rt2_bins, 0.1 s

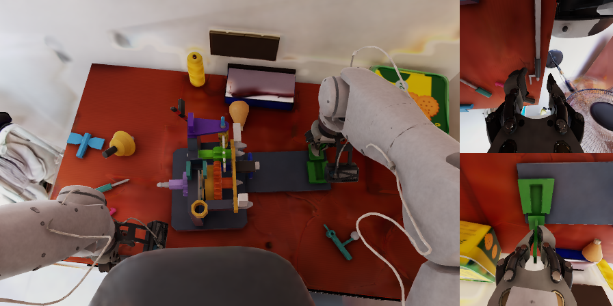R 499 -248 54, 0 -1 -100, -4 100 -1, 5. L 241 222 52, -11 0 -99, -99 4 11, 36. Camera 167 -24 852, 37 0 -93, 0 -100 0

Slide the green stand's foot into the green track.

0 126 127 128 129 128 128 255 128 128 128 128 128 128 177
